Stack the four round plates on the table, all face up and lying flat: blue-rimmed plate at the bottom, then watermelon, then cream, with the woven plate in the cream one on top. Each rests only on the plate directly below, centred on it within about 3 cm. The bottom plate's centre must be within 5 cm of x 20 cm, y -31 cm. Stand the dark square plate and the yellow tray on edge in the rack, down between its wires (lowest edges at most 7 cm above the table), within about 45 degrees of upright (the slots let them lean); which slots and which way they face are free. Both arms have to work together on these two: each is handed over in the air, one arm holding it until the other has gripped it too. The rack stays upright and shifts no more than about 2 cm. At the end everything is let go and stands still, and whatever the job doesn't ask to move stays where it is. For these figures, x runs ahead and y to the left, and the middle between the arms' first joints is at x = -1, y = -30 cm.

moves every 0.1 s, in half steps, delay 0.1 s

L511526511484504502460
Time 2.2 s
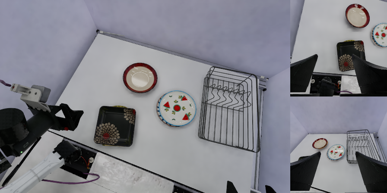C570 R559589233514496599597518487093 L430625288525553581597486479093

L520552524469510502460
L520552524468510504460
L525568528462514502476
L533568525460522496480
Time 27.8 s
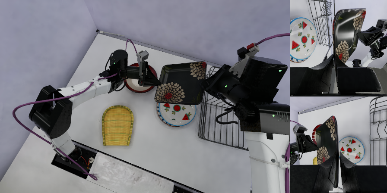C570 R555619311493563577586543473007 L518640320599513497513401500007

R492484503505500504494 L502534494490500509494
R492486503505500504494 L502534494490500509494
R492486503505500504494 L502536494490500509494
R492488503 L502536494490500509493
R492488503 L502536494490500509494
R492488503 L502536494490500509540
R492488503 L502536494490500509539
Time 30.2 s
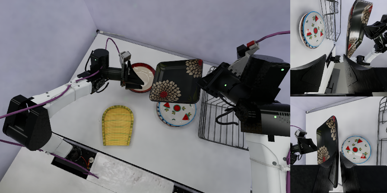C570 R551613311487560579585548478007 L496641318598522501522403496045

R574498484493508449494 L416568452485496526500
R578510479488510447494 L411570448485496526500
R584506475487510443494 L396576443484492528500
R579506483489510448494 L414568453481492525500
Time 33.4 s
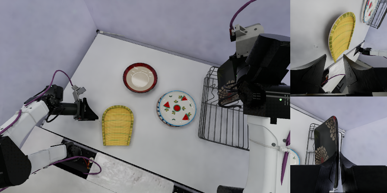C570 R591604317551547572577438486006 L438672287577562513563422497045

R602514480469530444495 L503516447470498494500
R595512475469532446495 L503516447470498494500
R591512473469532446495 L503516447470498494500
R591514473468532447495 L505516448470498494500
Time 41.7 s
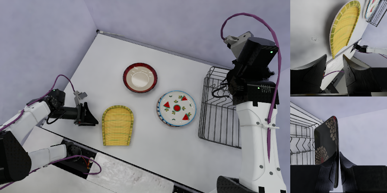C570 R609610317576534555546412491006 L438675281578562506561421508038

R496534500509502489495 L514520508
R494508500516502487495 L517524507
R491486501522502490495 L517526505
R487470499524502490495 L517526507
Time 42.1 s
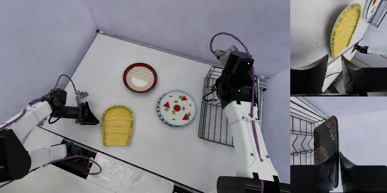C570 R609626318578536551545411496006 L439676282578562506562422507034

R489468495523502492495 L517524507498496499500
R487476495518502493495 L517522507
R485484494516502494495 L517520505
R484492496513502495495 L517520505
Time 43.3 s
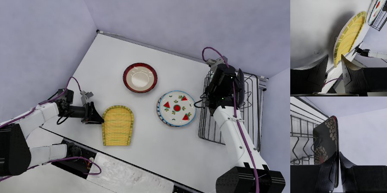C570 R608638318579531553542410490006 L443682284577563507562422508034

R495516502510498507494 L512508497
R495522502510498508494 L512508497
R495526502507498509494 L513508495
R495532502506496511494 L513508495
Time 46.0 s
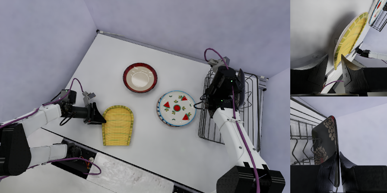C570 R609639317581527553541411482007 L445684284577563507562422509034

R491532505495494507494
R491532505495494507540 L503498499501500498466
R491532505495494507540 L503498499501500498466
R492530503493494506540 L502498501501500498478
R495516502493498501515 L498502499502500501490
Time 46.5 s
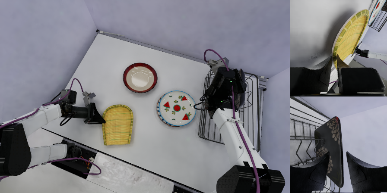C570 R608642318578529555545412482045 L445684284578562507561422509011

R498508499492500499511 L498500499502500501490
R499506497491500496506 L498500499502500501490
R499504497491500496500
R501504498491500496500
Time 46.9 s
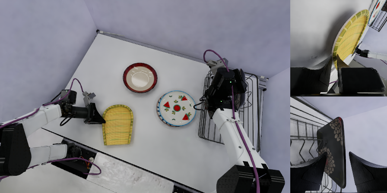C570 R607643318577530556547413482058 L445684284578562507561422509011

R502504496491500496500
R496500498491502496500
R492496499492502494500
R468480504491502496500
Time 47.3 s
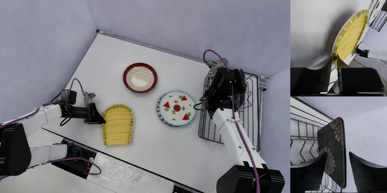C570 R607643318577531556547414483058 L446684284578562507561421509011

R446460510493500497500
R450456510493502495500
R444448509496498500500 L502472501500502500490
R450454501495498507500 L504442502500504500490
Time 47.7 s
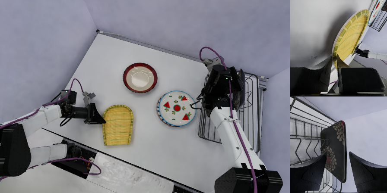C570 R601641320575533558550415484058 L446684284578562508561422509011

R458458491493494517500 L520420509503512497490
R460454487496488524500 L538402523509518495490
R466458488498486521500 L539422521507518494490
R468452482499484523500 L552432520504520491490
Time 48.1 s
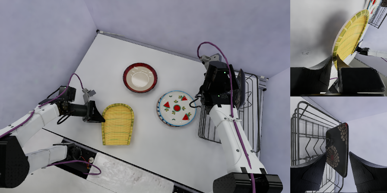C570 R596640320570542558558419488058 L448676285578563505563422501011

R474440480502484527500 L561438519502522490490
R475434483505484528500 L570436525503524488490
R476428479507484529500 L580436532505526487490
R479430474507484529500 L583438530506526485490
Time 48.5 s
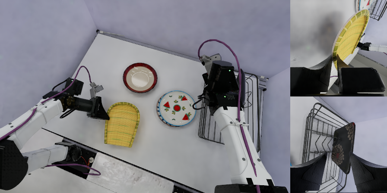C570 R591639318558552563570429494058 L456669287578562497561422489011

R479434472505484528500 L583438529506526485490
R473434471505482530500 L588436528509526484490
R470434472505482530500 L592434528510526482490
R469436472505482530500 L589436525508526482490
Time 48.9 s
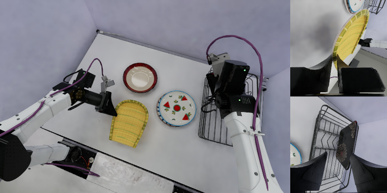C570 R589636315545560566582442497058 L467663290579561489557422475011

R464436467505482528500 L594436524510526482490
R460436466505480530500 L595436523510528481490
R459436468505480528500 L592438519510526481490
R455434468507480529500 L595438516510528481490
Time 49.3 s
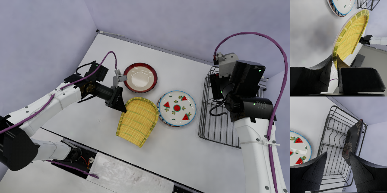C570 R584633312530566568590457502058 L479657293579559482550422462011

R453438467509480530500 L596440514513528479490
R449440466509480530500 L595440512513528479490
R447440467509480530500 L596440510516530478490
R442442467509478530500 L596440508516530478490
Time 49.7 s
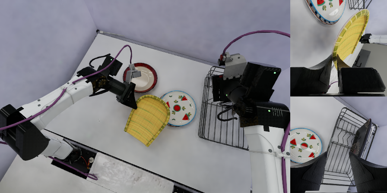C570 R578629308514569571596473507058 L492652296579557476541423450011

R442444467510478528500 L594444509516528478490
R431444462510476532500 L594444505516528477490
R422444458509474536500 L594444503516530477490
R437456465507478529500 L571452502511524479490
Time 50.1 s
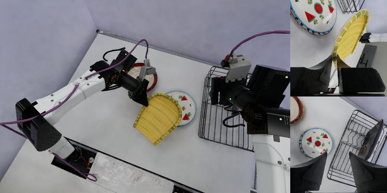C570 R570625304497568573599490514058 L505647297579555472529427439011

R428466461504476532500 L546462500507516483490
R421476456500474535500 L519476495501510487490
R436484462499478528500 L513478495498506488490
R431480458501476529500 L513476499498506488490
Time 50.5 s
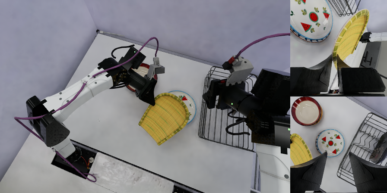C570 R561622300479565573597507522058 L511644297578554469523429434011

R432478461502476527500 L513476499498506488490
R430480460502476527500 L513476499498506488490
R445478470503480519500 L513476499498506488490
R451480473505482515500 L513476499498506488490
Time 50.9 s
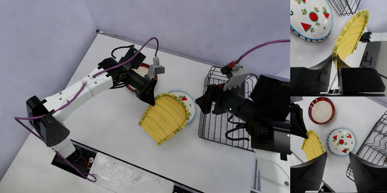C570 R553622296465562570594522527058 L511644297578554469523429434011

R456480475505482513500 L513476499498504488490
R456482475503482512500 L513476501498504488490
R457478480507482509500 L513478501499504491490
R460480481508484508500 L512480503499504491490
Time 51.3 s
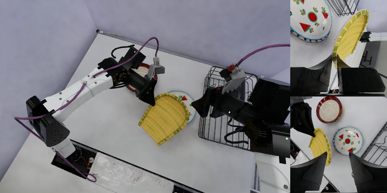C570 R549622293458560568591530530058 L511644297579553468522428434011

R461482479508484508500 L513480501499504491490
R464480483508484506500 L512480503499504491490
R467476486508484506500 L512482503499504491490
R468478489509484504500 L512482503499504491490
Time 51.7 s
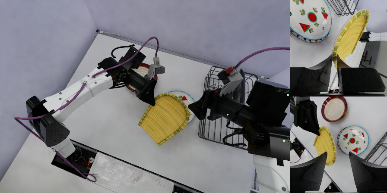C570 R546622291453559566588536531058 L511644297579553468521428434011

R474480489510486502500 L512482503499502491490
R478482491511488500500 L512482503499502491490
R482480492510490498500 L512482503499502491490
R483478495510490496500 L512482503499502491490
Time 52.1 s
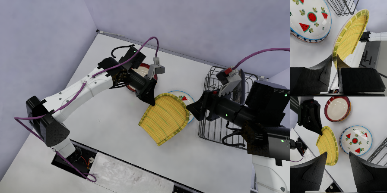C570 R544622290450558565586538533058 L511644297579553468521428434011

R484478496512490497500 L513482501499504491490
R486478496512490497500 L512484503499502491490
R487478495512490497500 L511486505500502494490
R487480495510490496500 L509492504
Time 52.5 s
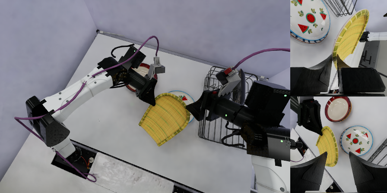C570 R543622290450557565586539533058 L511642296579551467519427434011

R487480495510490496500 L509492504
R487480495510490496500 L509492504
R487480495510490496500 L507494505
R487480495510490496500 L507494505
R487480495510490496500 L507494505
R489482495510490496500 L507494503
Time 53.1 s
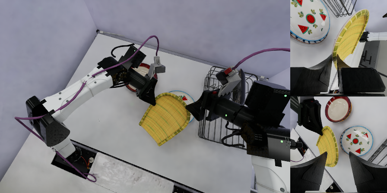C570 R543621290449557565586539533058 L511642297580551467519427434011

R493484497509492495500 L507494503
R498488499509494495500 L507494505
R499492502506496496500 L507494505
R499494502506496496500 L507494505
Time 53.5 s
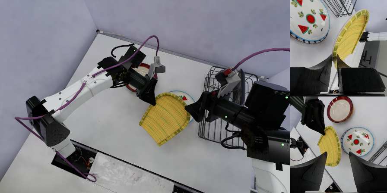C570 R542620289448556565585538536058 L511642297580551467519427434011

R501494503504496495500 L507494503
R501494503504496495500 L507494503
R501494503504496495500 L506496502
R499494502503496497500 L504496502
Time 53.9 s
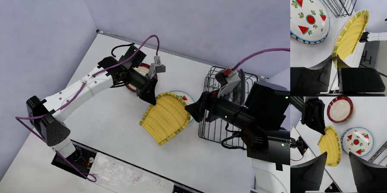C570 R542620289448556565585537536058 L512642297580551467519427434011

R499494502503496497500 L504496502
R499494502 L504496502
R499494502 L504496502
R495512507496496500500 L504498502
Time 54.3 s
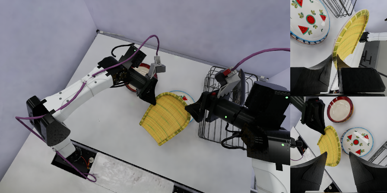C570 R542620289448556565585536537058 L512642297580550467518427434011

R490526509490494502500 L504498502
R490530509488494503500 L504498502
R489542511485496505500 L503498503
R492542510485496505500 L503498503
R491538507488498503500 L503498503
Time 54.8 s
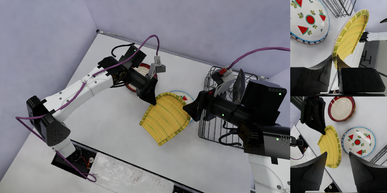C570 R540622290446557562584538538058 L512642297580550467518427434011

R491538505488498503500 L504498502
R492540503490498502500 L504498502
R494544504490500502500
R494548504490500502500
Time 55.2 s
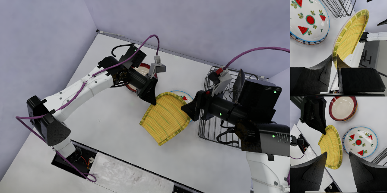C570 R539623290445557560583539539058 L512642297580550467518427434011

R494544504490500502500
R495534507493502501500
R498528506495502502500
R500526506495502502500
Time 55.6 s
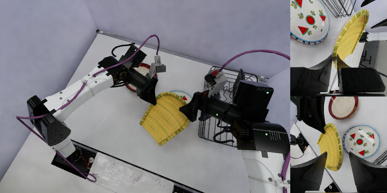C570 R538626290444558559583540539058 L512642297580550467518427434011

R500524504493504501500
R501522503493504501500
R501522503493504501500
R501522503493504501500
R503522503493504501500
R501522503493504501500
R502522501493504501500
R502522501493504501500
R502522501493504501500
R502522501493504501500
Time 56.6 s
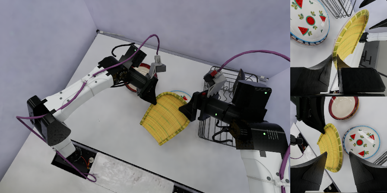C570 R538627290444558559583540540058 L512641297580550467518427434011

R502522501493504501500
R502518501493504501500
R503514503495502502500
R503514503495502502500
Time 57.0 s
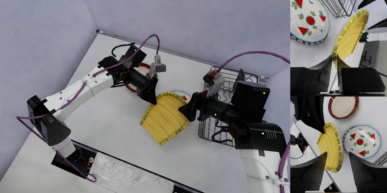C570 R538628290444558559583541539058 L512641297580550467518427434011

R503514503495502502500
R503514503495502502500
R503514503495502502500
R503514503
R501512503
R501512503
R500508500
hold
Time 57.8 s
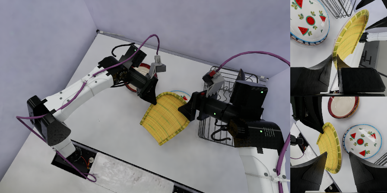C570 R538629291444559558583542538058 L512641297580550467518427434011

hold
hold
hold
R500500500500500500460
R500500500500500500460
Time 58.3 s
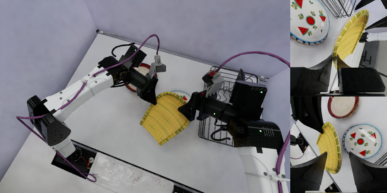C570 R538630291444559558583542538053 L512641297580550467518427434011

R500500500500500500460
R500500500500500500480
R498498499500500500485
R496498498500500500489
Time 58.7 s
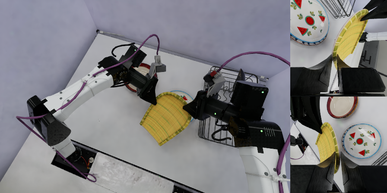C570 R539630291444559558583542537012 L512641297580549466517427434011

R496500498500500500489
R496500498500500500489
R496500498
R496498498
R496498498
R496498498
R496498498
R496498498
R496498498
R496498498
R496498498
R496498498
R496498498
R496498498
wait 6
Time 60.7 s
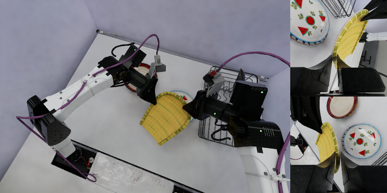C570 R538630291444559559583542537012 L512641297580549467518427434011

L500500500500500500524
L500500500501500498524
L500500500501500498522
R511496500
R514496502
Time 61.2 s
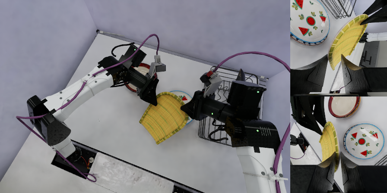C570 R536630290443559557582543538011 L512641298580549467518427434034

R511496500
R510496502 L497502497
R510496502 L486494503
R510496502 L474488506
R510496502 L453478513502502501500
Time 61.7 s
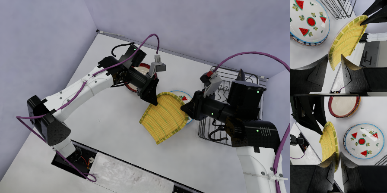C570 R536630290443559557582543537011 L513641298581549467517427433034

R510496502 L433468520504502500500
R516492504505504493490 L434468513517506496500
R520488509507506490490 L439472500526508494500
R533478518514512478490 L455482477538514492500
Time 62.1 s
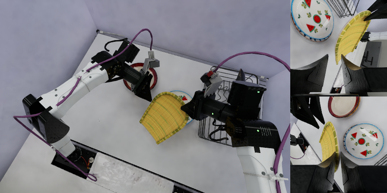C570 R537630291444559557583542537011 L506640303581551470519430431034

R547468526519520465490 L463496465549514492500
R559452536526524454490 L474514469555514493500
R564436540533526449490 L484526476561514493500
R565426541536526446490 L494532484564512492500
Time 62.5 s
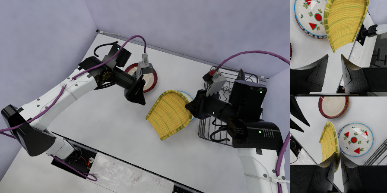C570 R543630293456564563590531530011 L500640298581554476513443419034

R564426540536526446490 L495538491566510493500
R567424541536528446490 L496538494567510491500
R571420547539528445490 L499536497568510492500
R573414548539530443490 L502538501568510492500
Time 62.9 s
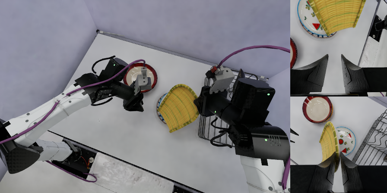C570 R550625296478565573597508522011 L498647294581557485507466406034

R575406549539530443490 L504538502568508492500
R575400549539532443490 L506540500568508492500
R575396549539534443490 L508542501568508492500
R575400549539534443490 L513540501570508493500
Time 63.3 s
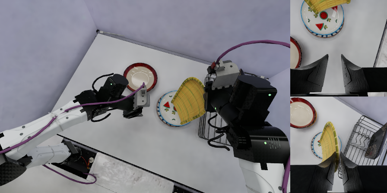C570 R558619300500560580598485511011 L498655290581558496500492400034

R574406551536536441490 L514538502570508493500
R575414553534538440490 L516536503570506493500
R574418555531540442490 L516532503570506493500
R574430562527542442490 L522528500570506493500
